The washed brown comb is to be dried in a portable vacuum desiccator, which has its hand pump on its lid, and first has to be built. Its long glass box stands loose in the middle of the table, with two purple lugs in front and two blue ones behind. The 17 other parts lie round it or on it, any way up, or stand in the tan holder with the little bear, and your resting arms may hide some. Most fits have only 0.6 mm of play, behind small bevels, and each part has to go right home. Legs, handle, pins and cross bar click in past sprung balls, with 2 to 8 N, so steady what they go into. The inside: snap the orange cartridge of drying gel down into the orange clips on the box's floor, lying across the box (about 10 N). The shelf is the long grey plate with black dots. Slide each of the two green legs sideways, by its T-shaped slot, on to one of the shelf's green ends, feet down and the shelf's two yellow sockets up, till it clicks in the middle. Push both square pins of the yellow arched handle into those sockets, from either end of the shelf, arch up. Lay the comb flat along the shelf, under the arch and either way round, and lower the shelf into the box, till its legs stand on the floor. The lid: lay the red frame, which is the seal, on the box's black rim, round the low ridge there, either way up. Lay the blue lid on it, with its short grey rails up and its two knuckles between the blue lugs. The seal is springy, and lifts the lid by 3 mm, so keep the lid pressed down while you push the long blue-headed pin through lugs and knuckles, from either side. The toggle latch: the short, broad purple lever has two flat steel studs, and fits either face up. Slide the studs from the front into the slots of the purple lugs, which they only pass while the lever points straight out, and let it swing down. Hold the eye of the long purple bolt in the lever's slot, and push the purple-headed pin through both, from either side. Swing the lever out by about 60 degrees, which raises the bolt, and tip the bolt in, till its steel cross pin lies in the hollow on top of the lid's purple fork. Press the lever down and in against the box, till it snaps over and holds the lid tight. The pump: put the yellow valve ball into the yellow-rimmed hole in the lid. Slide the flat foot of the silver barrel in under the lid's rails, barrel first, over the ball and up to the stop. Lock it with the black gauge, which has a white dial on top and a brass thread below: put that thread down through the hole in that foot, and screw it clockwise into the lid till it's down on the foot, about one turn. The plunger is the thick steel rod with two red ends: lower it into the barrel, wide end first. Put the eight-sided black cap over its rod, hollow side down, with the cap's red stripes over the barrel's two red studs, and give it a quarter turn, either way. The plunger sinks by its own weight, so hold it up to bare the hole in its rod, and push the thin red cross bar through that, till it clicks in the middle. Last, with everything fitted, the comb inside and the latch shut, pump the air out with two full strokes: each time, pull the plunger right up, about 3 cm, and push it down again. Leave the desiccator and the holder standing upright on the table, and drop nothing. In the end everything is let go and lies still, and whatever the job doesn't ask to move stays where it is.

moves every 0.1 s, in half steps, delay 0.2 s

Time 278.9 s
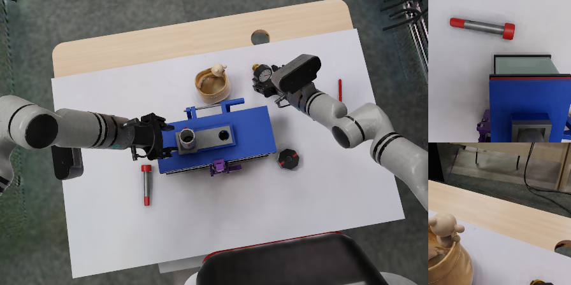C580 R529739335460572556582500558054e584644256 L477702287549587510481499598040e410623234

R497500506502502500460
R500500502502502500460
R499506492498500500460
R499506492498500500460
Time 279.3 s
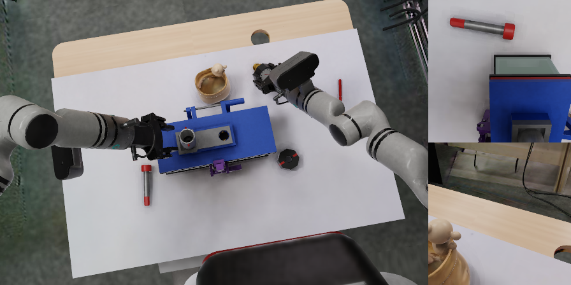C580 R528739337460571558582499557042e582643258 L477702287549587510481499598040e410623234

R501506492498500500460
R499506492
R501506492
R501506492
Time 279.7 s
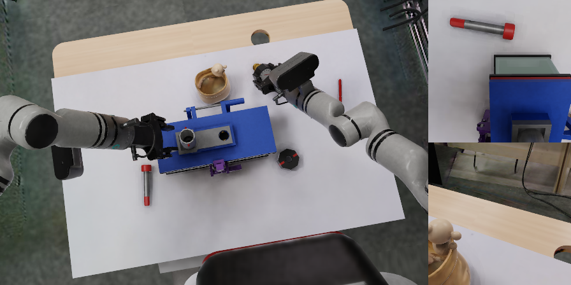C580 R528739337460571558582499557042e582643258 L477702287549587510481499598040e410623234

R501506492
R501506494
R501506494
R501506494
R501506494
R501506494
R501506494
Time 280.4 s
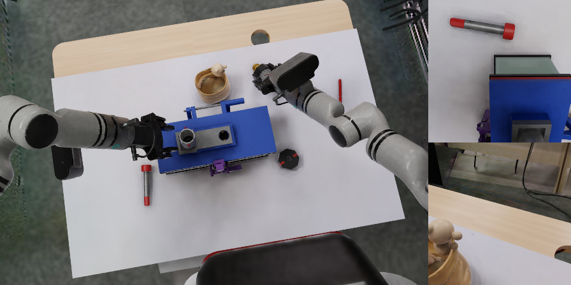C580 R528739337460571558582499557042e583644256 L477702287549587510481499598040e410623234

R501506494
R507482487
R514458477498502500490
R538470463500508500490
R550496445498510498490
R552502439498510500490
R532498465500506502490
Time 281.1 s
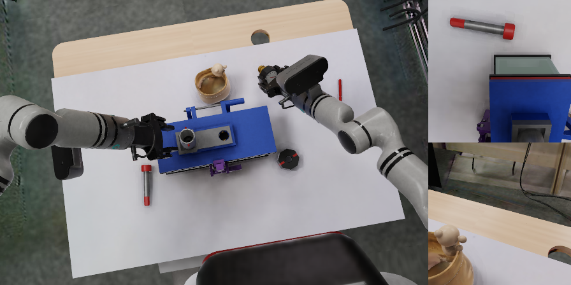C580 R532733332462571559583499555042e588649244 L477702287549587510481499598040e410623234

R535500467500508500490
R540494456502510500490
R545500446500510500490
R534500465500508500490e520494462
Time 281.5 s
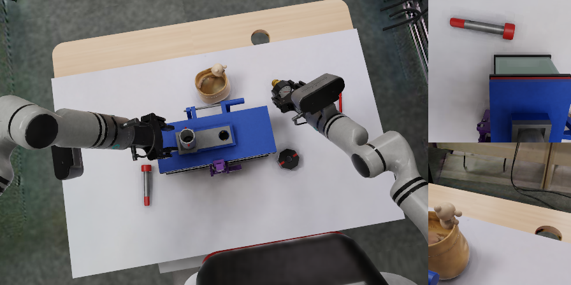C580 R540732323465571561586500551042e592651231 L477702287549587510481499598040e410623234

R527498472e519492472
R526494476502502498490
R526500476500508502490
R522498482
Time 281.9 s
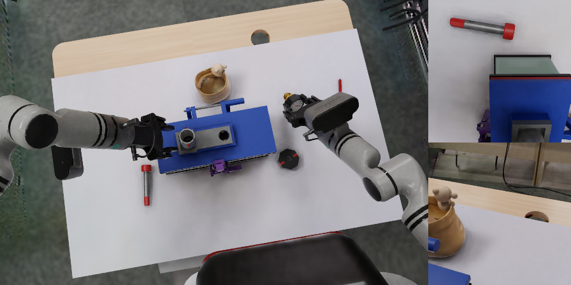C580 R546732315467571562588499547042e596651222 L477702287549587510481499598040e410623234

R515496485
R513496489500502500490
R511498491
R509498493502504500490
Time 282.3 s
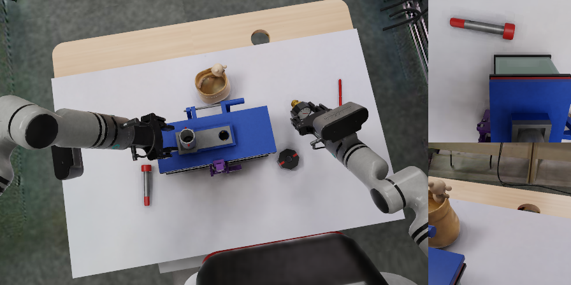C580 R550732311469571563589500545042e597650216 L477702287549587510481499598040e410623234

R509496493
R507496493e507496493
R507496495
R506498499
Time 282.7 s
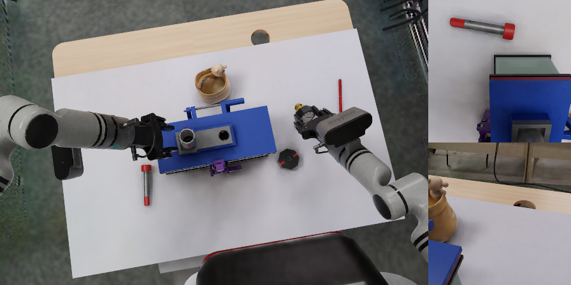C580 R552732308470571563590500543042e597650214 L477702287549587510481499598040e410623234

R502496502
R500496502
hold
R500508502
R500516502
R498516502
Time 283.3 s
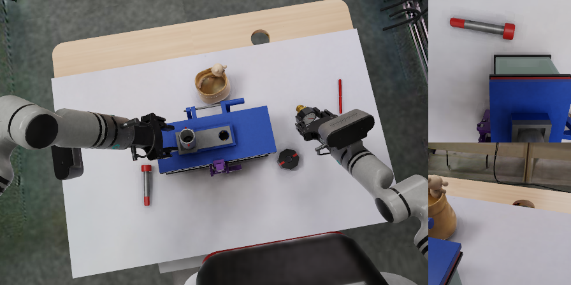C580 R553733308470571563590500543042e598649213 L477702287549587510481499598040e410623234

R493504505
R495504506
R495506506
R496508504500502500490
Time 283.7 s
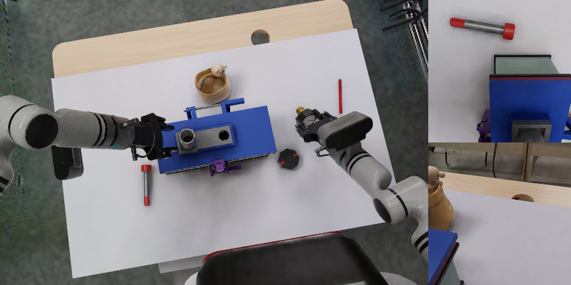C580 R553736308470572563590500543042e597649214 L477702287549587510481499598040e410623234

R494508503
R496508504
R498504504
R495498506
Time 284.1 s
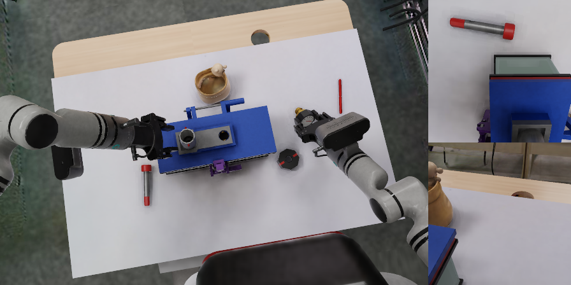C580 R553738307471572563591500542042e596650215 L477702287549587510481499598040e410623234

R496496504
R496496504
R496496504
R498498502
R498498502
R498498502
R498498504
R498498504
R498496502
R498496502
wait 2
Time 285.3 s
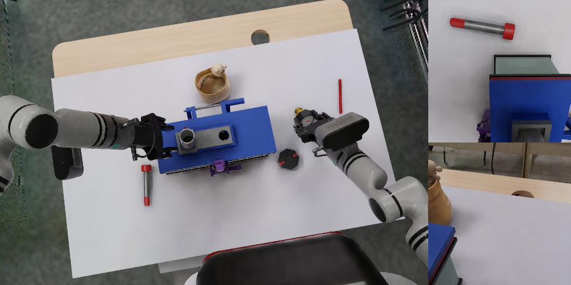C580 R553738308471572563591500542042e596650215 L477702287549587510481499598040e410623234

R500502502
R500504502
R498504502
R496504502
R496506502
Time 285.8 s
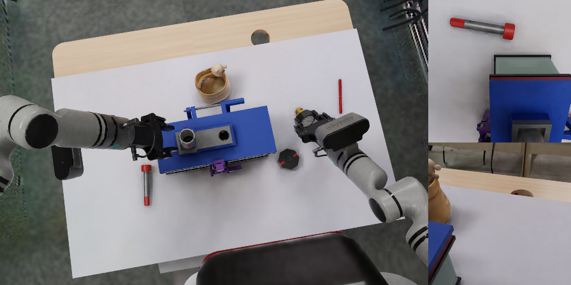C580 R553739308471572564591500542042e596650215 L477702287549587510481499598040e410623234

R498506500
R500500500
R500500500
hold
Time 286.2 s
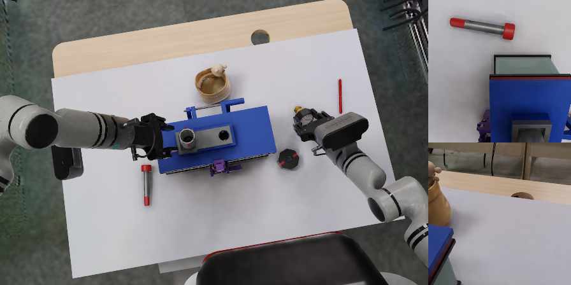C580 R553739309471571564591500542042e595651216 L477702287549587510481499598040e410623234

hold
hold
R502500500502500500514
R502500500502500500508
R500500500500500500506
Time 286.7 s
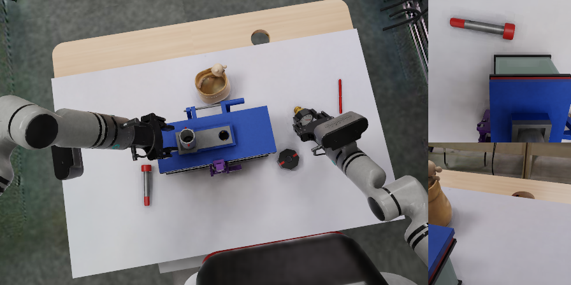C580 R553739309471571564591500542042e595651216 L477702287549587510481499598040e410623234

hold
R510484477502500500505
R520466456506500503506
R547510426523500510500
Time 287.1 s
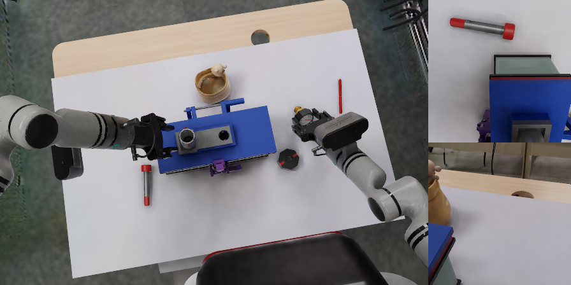C580 R553738308470571564591500542050e596650215 L477702287549587510481499598040e410623234

R565554414540500518500
R553546435527502513500
R514506475517498508500e487508509
R490492501506498503500
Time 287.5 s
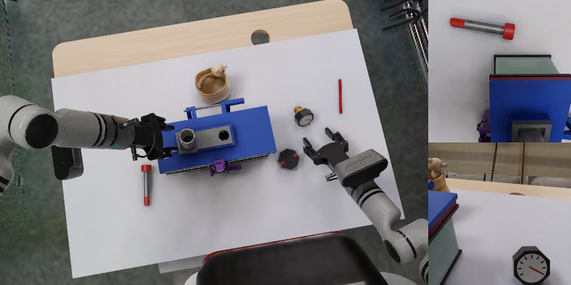C580 R561742295467559574591500541055e598648209 L477702287549587510481499598040e410623234

R491494505
hold
hold
hold
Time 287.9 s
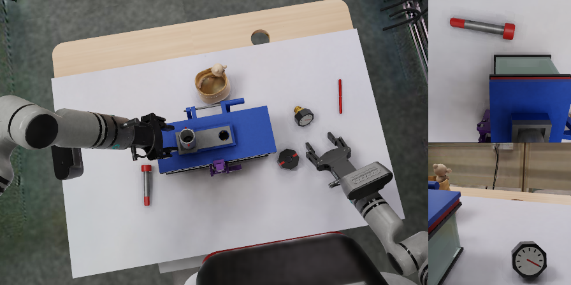C580 R562742294465554576591500542055e597649210 L477702287549587510481499598040e410623234

hold
R486486521504500500500
R472474538
R473478532504500504500
R479488528
R481494528
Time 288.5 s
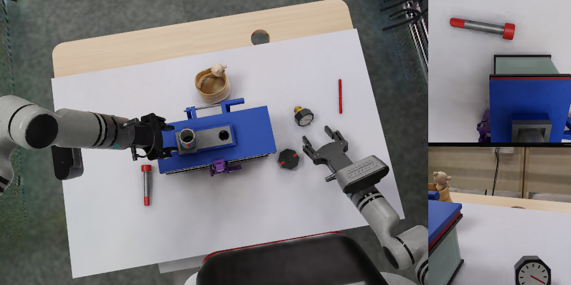C580 R559739298465553577591499542055e596649210 L477702287549587510481499598040e410623234

R477490532504500502500
R486496519
R489502515
R490506515
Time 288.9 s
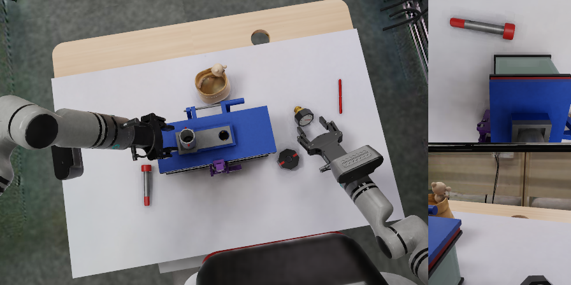C580 R555738303464551578591500542055e595650213 L477702287549587510481499598040e410623234

R490506515
R491504513
R493502511
R493502511
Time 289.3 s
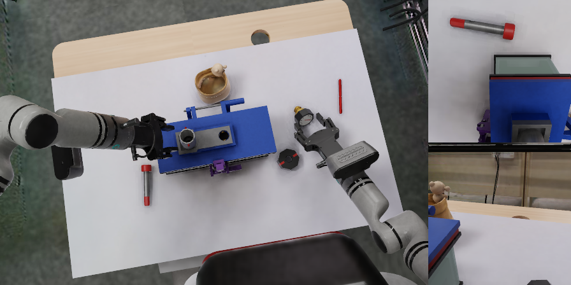C580 R554739306464551578591500542055e593651216 L477702287549587510481499598040e410623234

R493504511
R491504511
R493500507500500500460
R496498504500500500460
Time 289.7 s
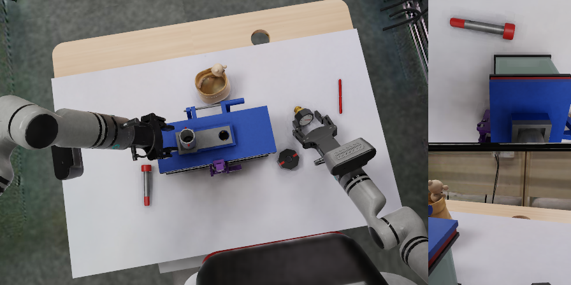C580 R553740308464551578591500542055e592652218 L477702287549587510481499598040e410623234

R500498502500500502460
R500500500500502500460
R500500502502500500460
R498500500500500502460e503500506
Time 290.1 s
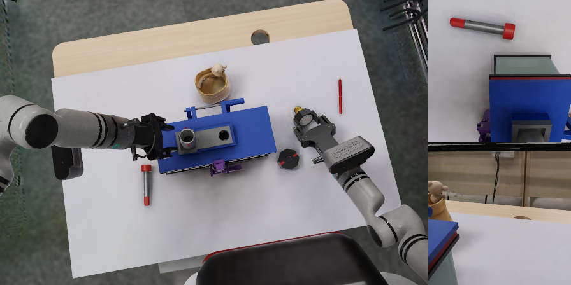C580 R553740308465551578591500541042e592652218 L477702287549587510481499598040e410623234

hold
hold
hold
hold
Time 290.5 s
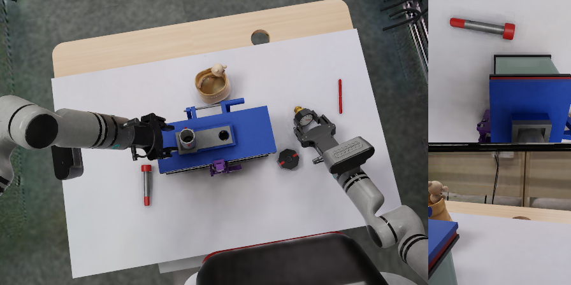C580 R553740308465551578591500541042e592652218 L477702287549587510481499598040e410622234

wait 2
R500468500 L505460513497484492500
R500436500 L508420525492466483500
R508402499 L510438545487446473500
R513386493 L511478555483432466500
R511376495500500496490 L515498558478428460500
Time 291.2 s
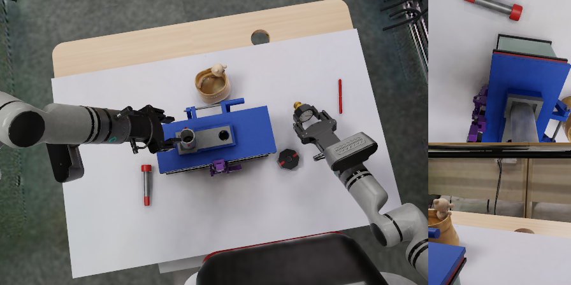C580 R551730309464551578591500542042e596649212 L479693291555582515464507593040e409621232

R509382493501498492490 L518498558478430456500
R495408491507478469490 L518498558477432452500
R485434489511462445490 L518500558475434447500
R483466490512456437490 L519524556475440447500e555570473
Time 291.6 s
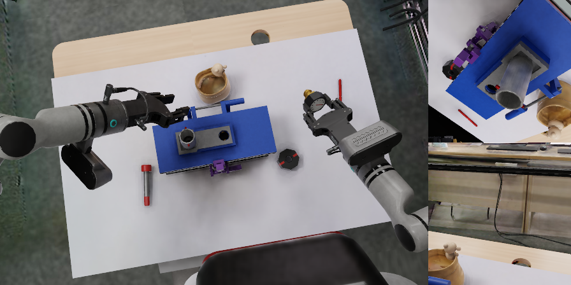C580 R551705308464552577589494546042e602643201 L482691303564568535429536560040e411629226

R478482496514454439490 L521546552477444448500e573574477
R475496494514452439490 L517580528485468466500
R474496496516450439490 L511602507495490487500
R474496496514448439490 L510560499495496493500
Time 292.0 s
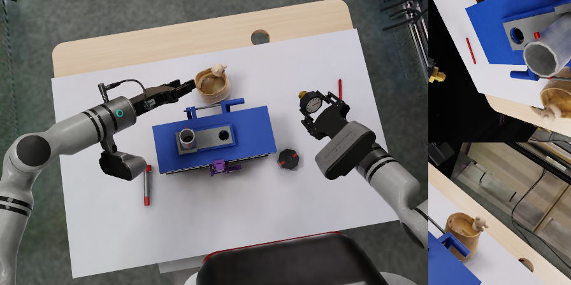C580 R547699306465562570557455568042e607642206 L484698315567552552430568522040e420641221

R474496497514448441490 L516510500497498494500
R474494499513446445490 L503494506
R474494497513444445490
R472494499513442447490
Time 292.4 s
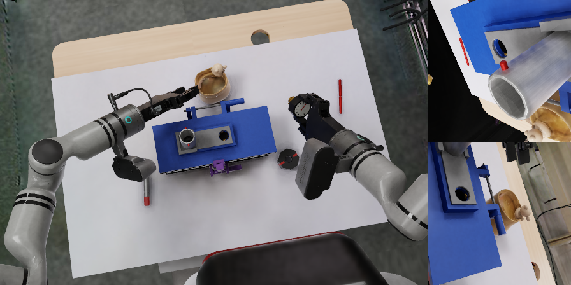C580 R541700303468571563503434575042e611641222 L485709315568551553432571518040e428646223

R470494499511442449490
R472494499511440451490e482460621
R470494497509438451490e473452616
R474494499509436453490
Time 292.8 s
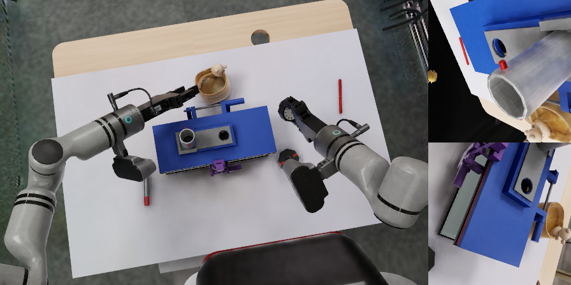C580 R536700302472578556447439559042e610636244 L485709315568551553432571518040e428646223

R470494499508436457490
R474496499508436457490
R472496499506434458490
R470494497506432460490
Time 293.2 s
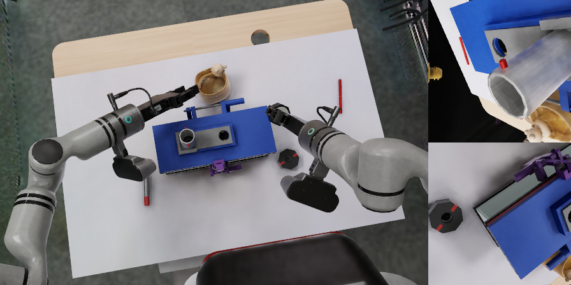C580 R530700300476585547409463520042e602626265 L485709315568550553432571518040e428646223

R468494497504432462490
R468496497503432466490
R468494499503430468490
R470496495501430468490
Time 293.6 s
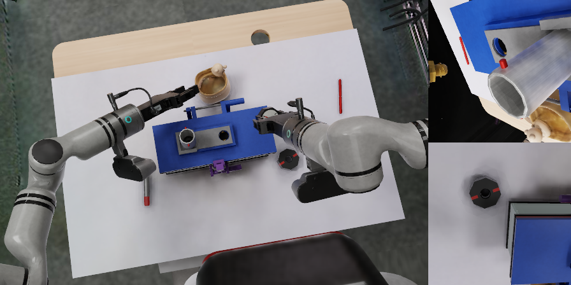C580 R525700298480590538405492469042e591613278 L485709315568550553432571518040e428646223

R468494497501430472490
R468496495499428474490
R468496495499430474490
R467496493496430478490
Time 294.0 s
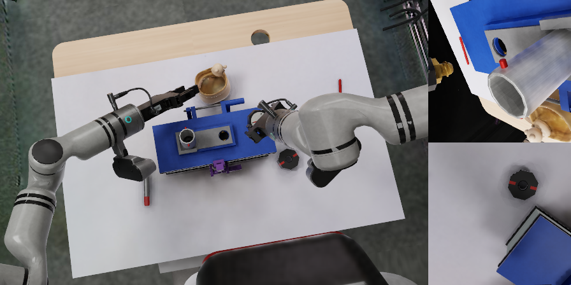C580 R519700297484595528437513423042e580602284 L485709315568550553432571518040e428646223

R465498489494428479490e458490502
R469500491496428482490e462502500
R469502487494428481490
R467500489492426483490
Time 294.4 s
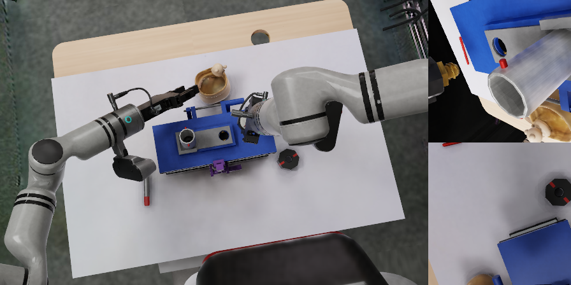C580 R514699296489598519491518402042e570596285 L485709315568550553432571518040e428646223

R467498489491426485490
R469502487491428487490e458520494 Le492494503
R467504485489428487490e455526490 Le492494503
R473530483489436489490
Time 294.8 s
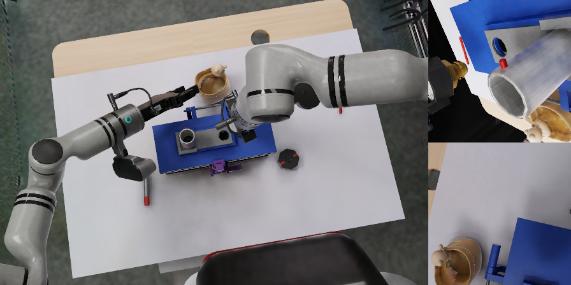C580 R508699294494599509549511413042e561597285 L485709315568550554433572518040e428646223

R473550485491444491490
R485536487495472493490
R493512489
hold
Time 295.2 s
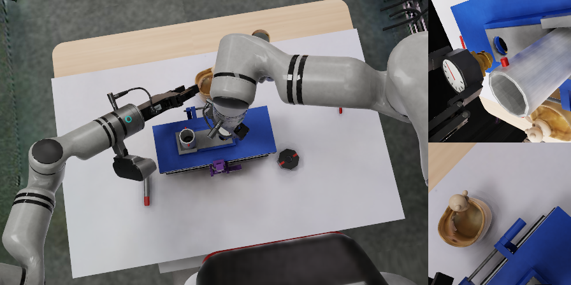C580 R504705293500600501582501443042e552603282 L485708315568550554433572518040e427645223

hold
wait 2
R500504498494500503490
R500506498487500507490
R500508498491502505490
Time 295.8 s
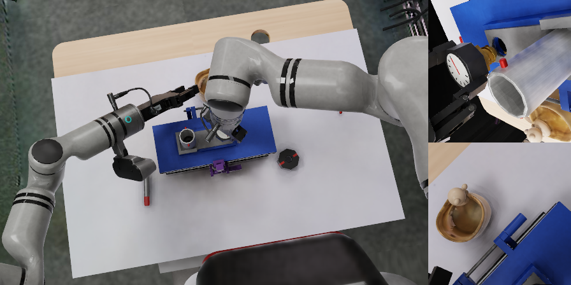C580 R503706292500600500583500444042e551604282 L485709315568550554432572518040e427645223

R500510500
R498508500
R500508500
R500508500
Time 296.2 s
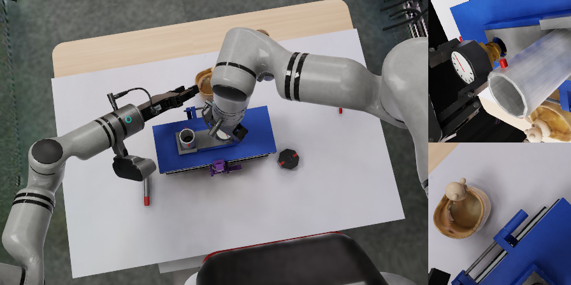C580 R503707292497600496583500444042e552606282 L485709315568550554432571518040e427645223

R500508498
R500510498
R500510500
R500510500
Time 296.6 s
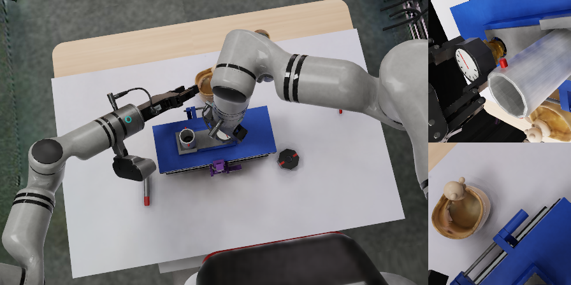C580 R503709292497600496583500444042e552607281 L485709315568550554432571518040e427645223

R500510500
R500510498
R500500500
hold
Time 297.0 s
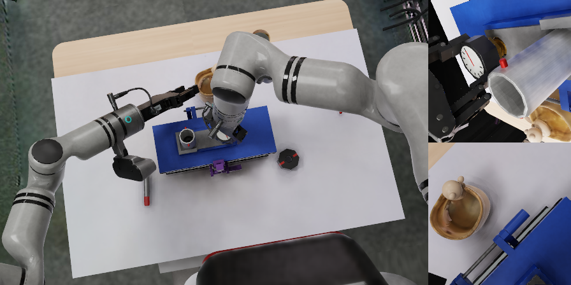C580 R503710292497600496583500444042e552608281 L485709315568550554432571518040e427645223

R500498500
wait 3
R500500500500530498490
R500500500498558498490
R500502500498562498490
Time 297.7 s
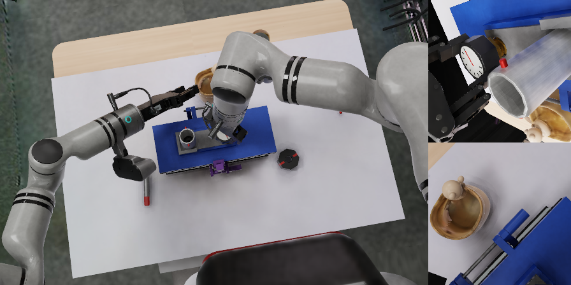C580 R503710292497600496579500439042e552607281 L485709315568550554432571518040e427645223

R500502500498564498490
R500502500498566498490
R500502498498566498490
R500502498498564498490
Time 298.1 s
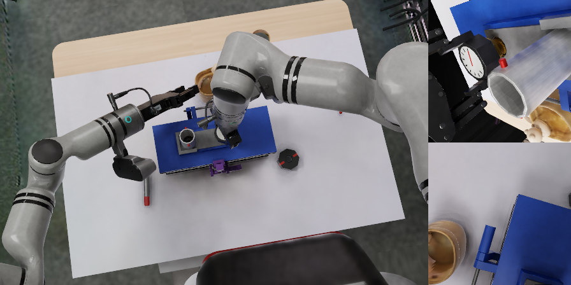C580 R503710292497600496541498409042e552607281 L485709315568550554432571518040e427645223

R502504498496564498490e502514496
R502506496496564496490e502518496
R502508496496564496490
R503506494496564496490
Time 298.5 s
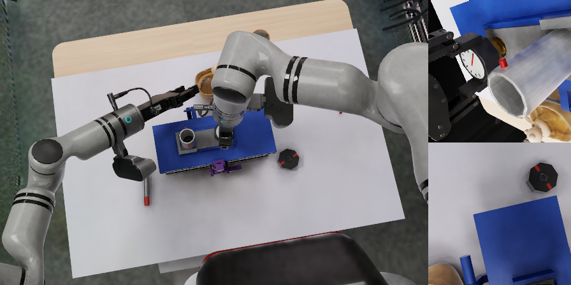C580 R503710292497600496491496400042e552608281 L485709315568550554432571518040e427645223

R503504494496566498490
R503504494498564498490
R503502494496564498490
R503502492496564496490
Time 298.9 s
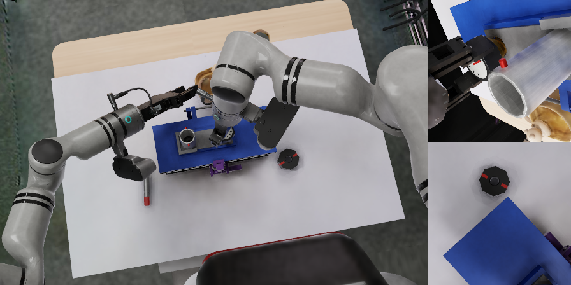C580 R503711293497600497444495417042e552610281 L485709315568550554432571518040e427645223

R503502492496566496490
R501506492496564498490
R501506492496564498490e502516496
R501506492496564498490e503518494
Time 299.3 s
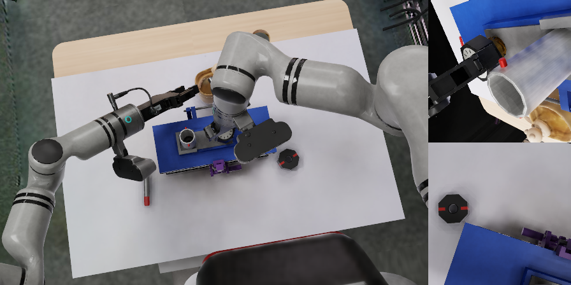C580 R503711293497600497410496456042e552610281 L485709315568550554432571518040e427645223

R501506490496564498490
R499506490496536498490
R499504490
R499502490
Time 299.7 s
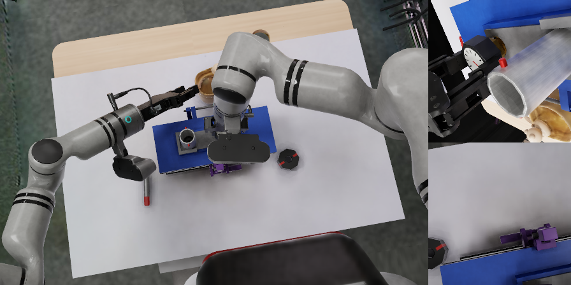C580 R503711293497600497400497500042e553612280 L485709315568550554432571518040e427645223

R499500490
R500500500500500500490
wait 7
R500500500500530500490
R500500500498558498490
R500504500498564498490
